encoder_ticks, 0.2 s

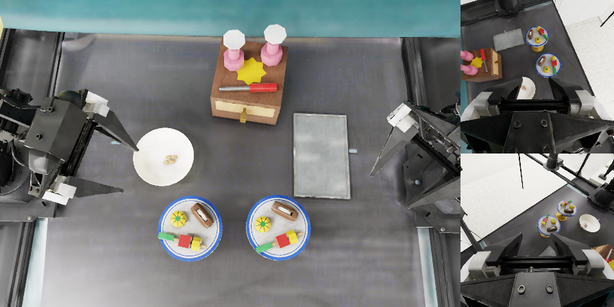R joints -26 -44 44 54 74 -84, -61 -232 282, -58 58 -57, 67 74 7, 61. L joints -3 -38 36 -9 50 17, -41 168 269, -15 -67 -73, -96 26 -4, 60. Camera -173 1 787, 29 1 -96, 3 -100 -1
1750,1550,2554,2661,2892,1088,61,2012,1611,2457,1944,2618,2236,60

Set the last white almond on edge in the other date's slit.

1762,1536,2562,2647,2889,1106,61,2014,1573,2497,1951,2622,2225,61
